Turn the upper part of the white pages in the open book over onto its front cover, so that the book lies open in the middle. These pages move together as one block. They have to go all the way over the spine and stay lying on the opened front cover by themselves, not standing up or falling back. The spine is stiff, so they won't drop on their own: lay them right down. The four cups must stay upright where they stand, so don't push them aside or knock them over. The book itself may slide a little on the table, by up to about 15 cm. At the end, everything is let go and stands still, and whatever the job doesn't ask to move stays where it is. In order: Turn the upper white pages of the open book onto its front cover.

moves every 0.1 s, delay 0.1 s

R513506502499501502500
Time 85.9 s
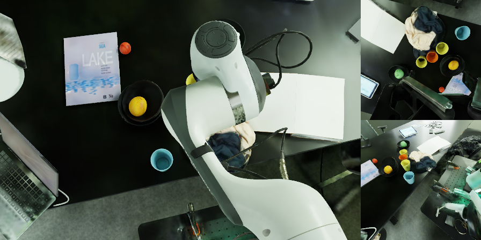C573 R522723338505599515410511458088e557656215

R525512503499502504500
R538517505498503506500
R544520506498503508500
R545521505499503509500
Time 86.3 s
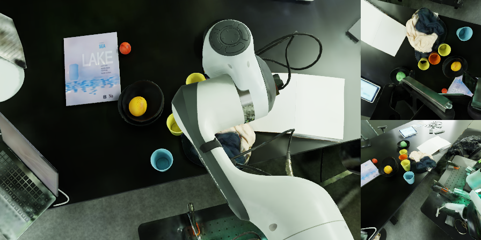C573 R529727339503599513408508461088e558656216

R533515503500502508500
R532515503500502508500
R533515502500502508500
R538518503499502508500
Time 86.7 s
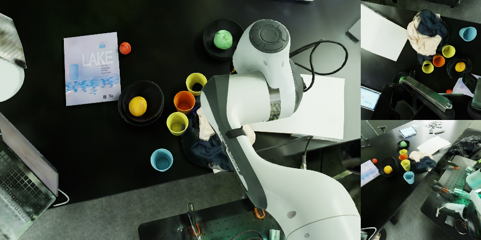C573 R540733341497599511406501465088e560656216

R531515503500501507500
R532516504500501507500
R533518506499502507500
R538521507499502508500
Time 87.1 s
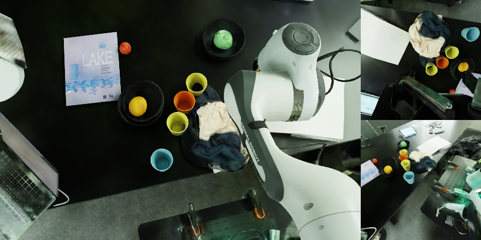C573 R551737341491599510406495468088e561656217

R531518507499502507500
R533519507499502507500
R533520508500502507500
R537522509500502508500
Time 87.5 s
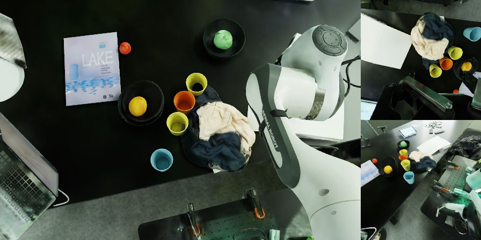C573 R561743342485599508405488471088e562655220

R531518508500502507500
R533520508499502507500
R534520509499502507500
R538522511499502507500
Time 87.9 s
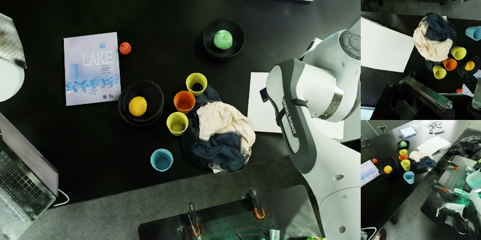C573 R570749343479597507405481475088e563655224

R533517511500502506500
R535518512500502506500
R536519513500502506500
R540522514499503507500
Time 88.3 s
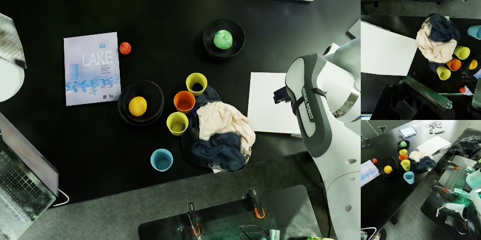C573 R580756343473596506406475479088e564655231

R534518513499502506500
R535520512499502506500
R535522512499501506500
R539524511498502507500
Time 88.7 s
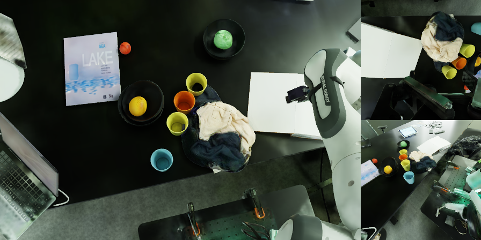C573 R589762345468594507406469483088e565656239

R532519509498501506500
R534520510498501507500
R534521511498501508500
R538524511498502509500
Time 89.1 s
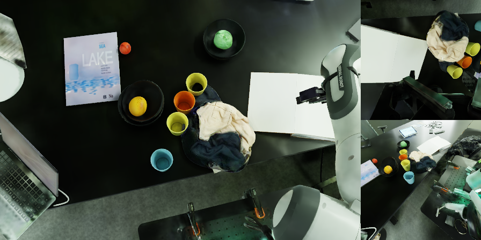C573 R599769346463592507408464487088e566659249

R532520510498501507500
R534523510498501507500
R534524511498501507500
R537527512499502508500
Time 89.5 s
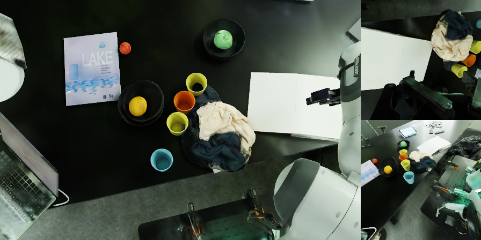C573 R607776347458590506410458490088e568662259

R532522510499501507500
R533524510499501507500
R533525511499501508500
R535528513499502509500
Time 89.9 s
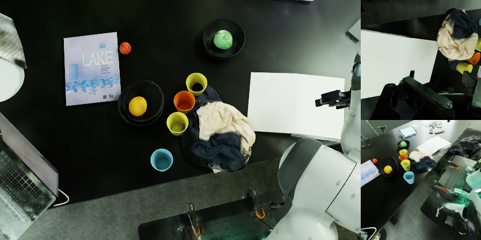C573 R616784348452588506412452495088e572669271

R529523512500501507500
R531526512500501507500
R531528512500501508500
R533530513500502509500
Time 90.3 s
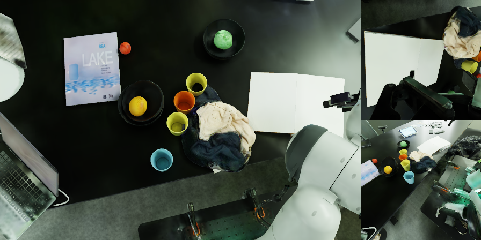C573 R625793349447585506415447499088e579678279

R528524511500501508500
R530527511500501508500
R530529512500502508500
R533532514500502509500
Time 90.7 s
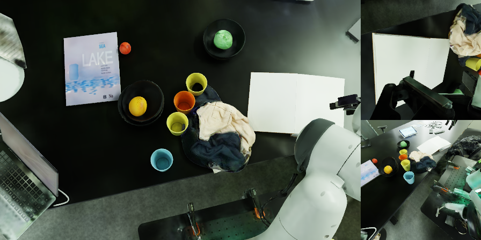C573 R632801350442582507418442503088e586687284

R527526512500502508500
R529528512500502508500
R527528512500502508500
R527526513500502508500
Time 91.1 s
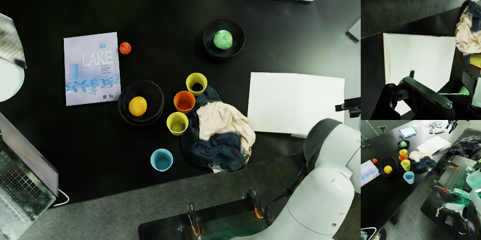C573 R640810351438578507422437506088e595699288

R525524512500503507500
R520518511500503506500
R517514510500502505500
R514510510499502505500
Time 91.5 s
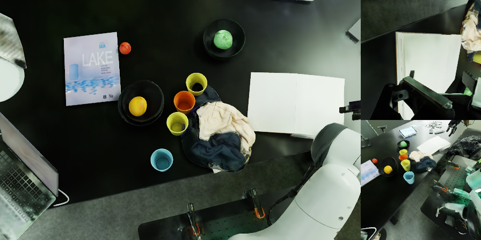C573 R645818352434575508426434507088e602710288

R512507510499502504500
R511506510500502504500
R510505509500502504500
R510505508500502504500
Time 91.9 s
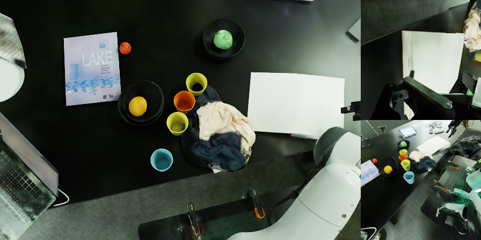C573 R648822352433573508427432509088e606717288

R510504507500502504500
R509504507501502504500
R507502507501502503500
R506499506501502503500
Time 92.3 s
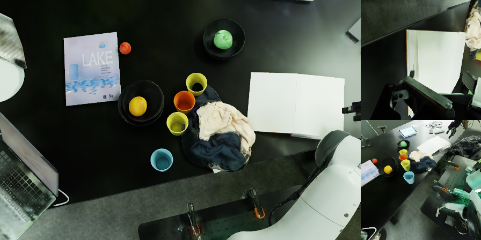C573 R650824353431572508428431509088e608722287

R504497506501502503500
R503495506500502503500
R503495506
R503495505
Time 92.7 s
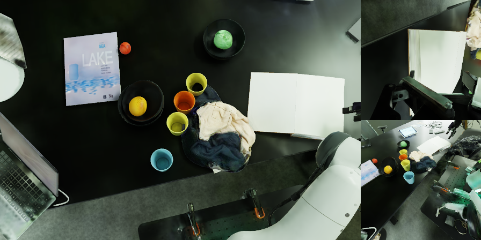C573 R650825353431572508429431510088e609723287

R503495505
R502495505
R502495504
R502495504
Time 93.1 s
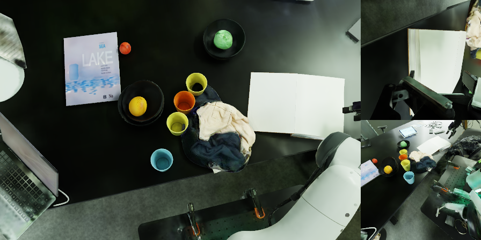C573 R650825353431572508429431510088e609724287

R502495504
R502495504
R503495504
R503496504
R503498503
R501500502
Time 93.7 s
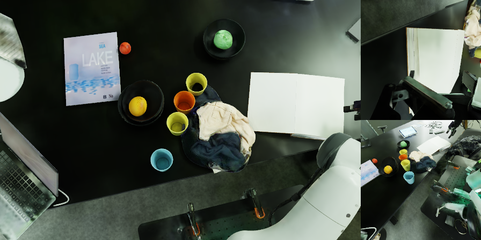C573 R651824354430571509430430511088e610725286

R500500502
R500500502
R500499502
R501499502
R501499502
R501499502
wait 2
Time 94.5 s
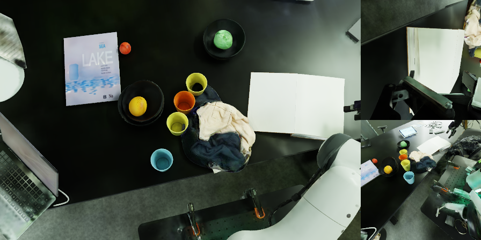C573 R651824354430571509430429511088e610725286

hold
hold
hold
hold
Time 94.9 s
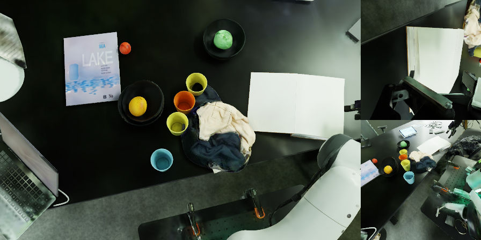C573 R651824354430570509430429511088e611726286

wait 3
R495514498
R490527497500499499500
R487536497
R490533497
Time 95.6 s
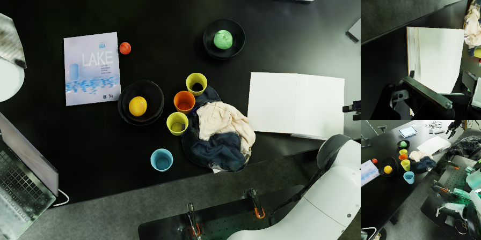C573 R650827354429570509431428511088e611727286

R487528498
R486521499502499498500
R485517501502498498500
R488512500502498497500
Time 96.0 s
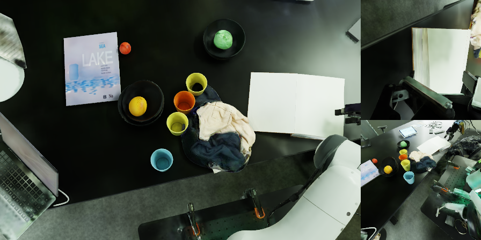C573 R646835354428569509432428512088e610730287

R488509499502498497500
R489506499502499497500
R488503498502499497500
R488501497502499498500
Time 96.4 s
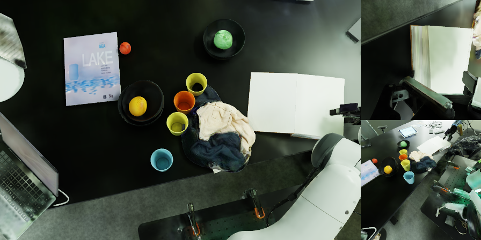C573 R643837355428569509432428512088e609730288

R486499497502499498500
R483500497502498498500
R483500497502498498500
R483499497
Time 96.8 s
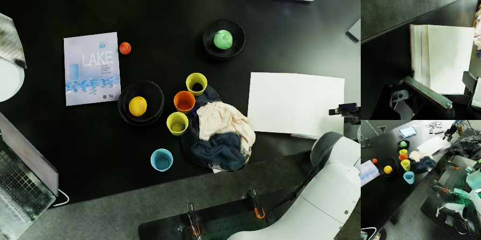C573 R643837356429570509431429512088e608729289

R484500497
R484500496
R485501496
R485501496
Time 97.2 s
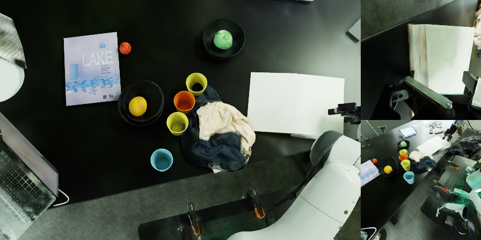C573 R642837356430571510430429512088e607727289

R485501496
R485501496
R485501496
R488502494
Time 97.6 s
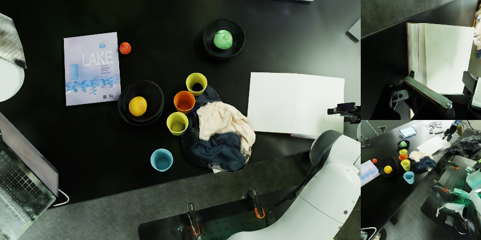C573 R642837356430571510430429511088e607727289

R489503491
R491506488
R493508486498501503500
R494508486497501503500
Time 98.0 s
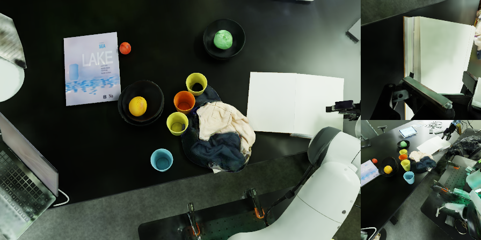C573 R640835358432572510428431508088e605723290

R494508487497501504500
R494509487497501503500
R494509487497501503500
R495501487497501504460
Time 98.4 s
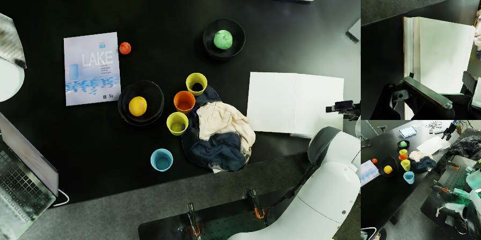C573 R640835358432573510428431507088e605723291

R496493487497501505460
R496480487497501507460
R497466488498501509460
R495452488498501510460
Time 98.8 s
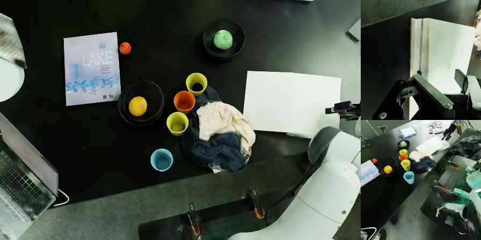C573 R640834358431572510428431507060e605722290

R495442489498502511460
R493438489498502511460
R490439489497502511464
R494456488496502509473
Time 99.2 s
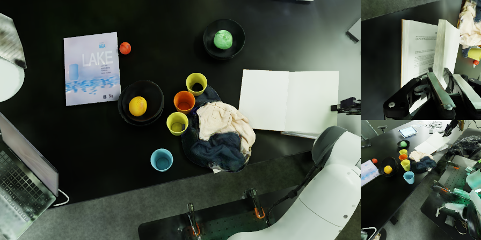C573 R639821358427568511432427505022e605717289

R499473486496502507481
R508485485496502505483
R515491483496502505483
R520491482496502505483
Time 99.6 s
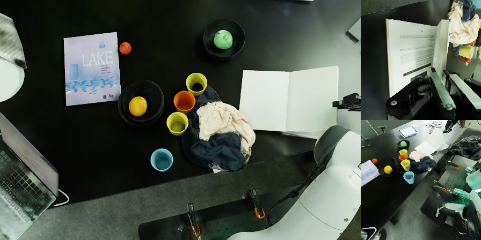C573 R637814359425565512435424505016e605713288

R525491482496502504490
R529493483495501504490
R530495484495501503490
R529497486495501503490
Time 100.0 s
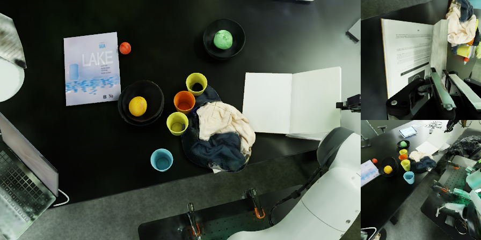C573 R640812357424564513436423505016e607714286

R527499486495501502490
R526500487495501502490
R525501487495500502490
R526501487495500501490
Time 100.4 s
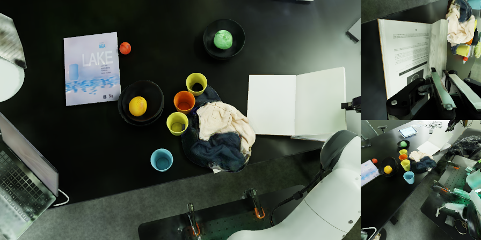C573 R643812357424563513437423505015e609717285

R524501487495501501490
R522501487495501501490
R519501487495501501490
R517502487495501501490
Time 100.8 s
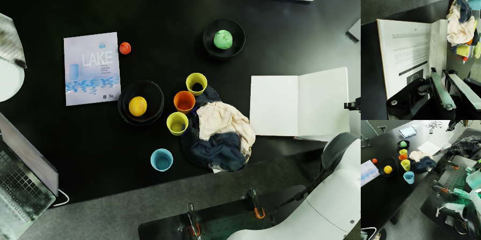C573 R646812357423563512437423505015e611720284

R516502487495501501490
R515502487495501501490
R515502487495501501490
R515502487495501501490
